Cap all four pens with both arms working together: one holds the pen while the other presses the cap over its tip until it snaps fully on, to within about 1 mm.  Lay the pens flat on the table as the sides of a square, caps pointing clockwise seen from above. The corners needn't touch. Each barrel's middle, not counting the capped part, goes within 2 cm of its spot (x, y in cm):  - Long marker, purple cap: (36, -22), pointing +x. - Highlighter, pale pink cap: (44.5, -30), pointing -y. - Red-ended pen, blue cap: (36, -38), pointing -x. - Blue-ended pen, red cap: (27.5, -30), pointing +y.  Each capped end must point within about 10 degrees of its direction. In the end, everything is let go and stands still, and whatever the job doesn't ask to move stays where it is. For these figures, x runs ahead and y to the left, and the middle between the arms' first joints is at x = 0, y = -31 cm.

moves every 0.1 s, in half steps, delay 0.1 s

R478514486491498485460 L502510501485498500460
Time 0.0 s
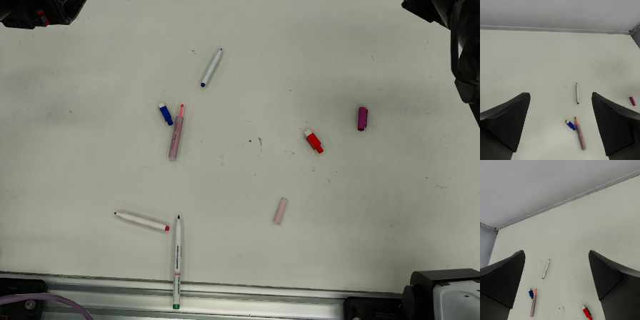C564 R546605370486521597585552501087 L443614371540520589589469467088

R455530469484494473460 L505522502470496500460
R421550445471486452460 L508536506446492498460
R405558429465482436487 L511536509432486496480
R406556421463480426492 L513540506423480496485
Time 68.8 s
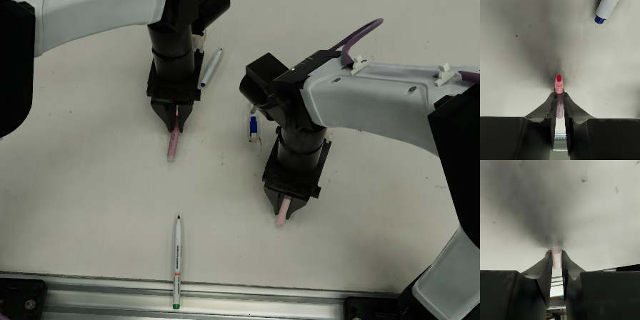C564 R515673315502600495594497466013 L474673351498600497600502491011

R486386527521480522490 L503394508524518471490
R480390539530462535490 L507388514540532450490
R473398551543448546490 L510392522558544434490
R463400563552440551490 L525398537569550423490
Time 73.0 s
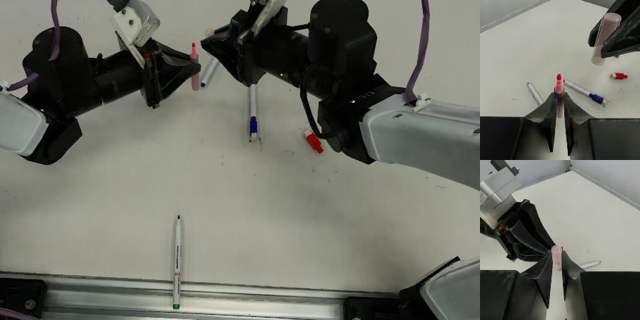C564 R486627359418508557557504582013 L483647364583508555555496417011

R495438511520500509490 L504482502
R495438511520500509490 L504484502
R495438511520500509490 L504484502
R496434509521500512490 L503492503501500498490
R496432509522500514490 L503500503
R497434507523500512490
R497440507519500511490
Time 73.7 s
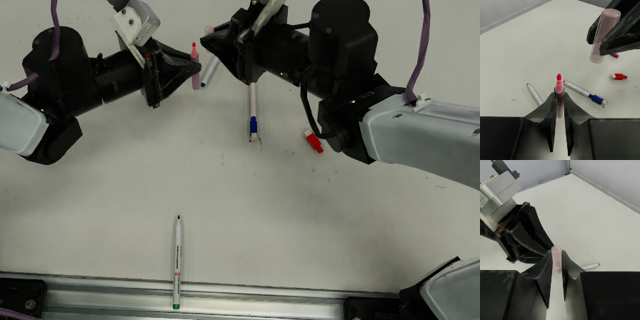C564 R486625359418505557557503582013 L483647364584507555555496416011

R496452505516498509490 L509496495499502497490
R494458504512498508490 L516492488499504497490
R494460504512498508490 L521490483501506498490
R496462505512498508490 L521486483501506498490
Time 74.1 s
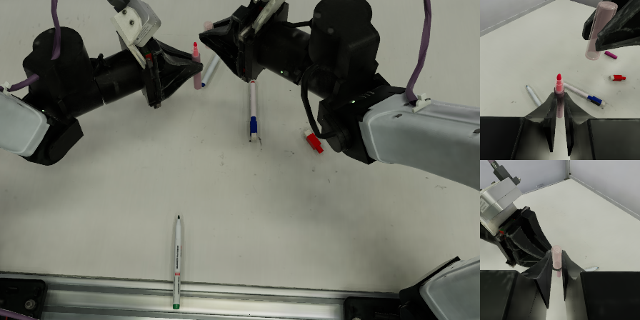C564 R486624359418503557557502582013 L485646363584506553554496416011

R496462505512498508490 L515484487502504496490
R496462505512498508490 L511480490502504496490
R496462505512498508490 L511478490502504495490
R497464503510498507490 L514476489504504495490
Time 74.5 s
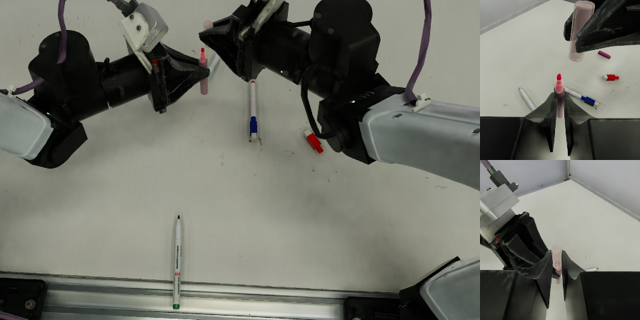C564 R486623359418502557557502582013 L487646361586506551551496414011

R497466503510498507490 L514474489504504495490
R497470503509498504490 L510478493
R497470503509498504490 L503478497
R497472503507498503490 L502480501
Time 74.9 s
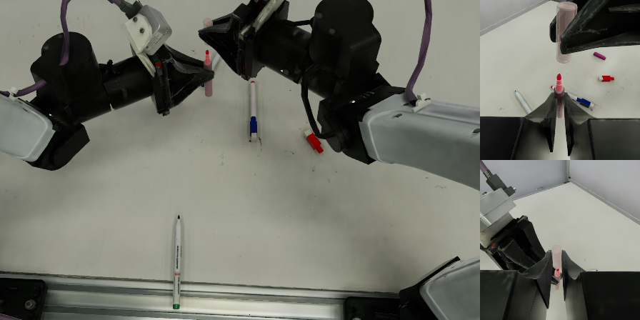C564 R486623359418501557557501582013 L489645359587505549550497413011

R497472503506498505490 L502482501
R497472503506498505490 L502482501
R497472503507498503490 L502482501
R497472503507498503490 L502482501
R497472503507498503490 L502484501
R497472503506498505490 L502486501
R497472503506498505490 L500492500
R497474501507498503490
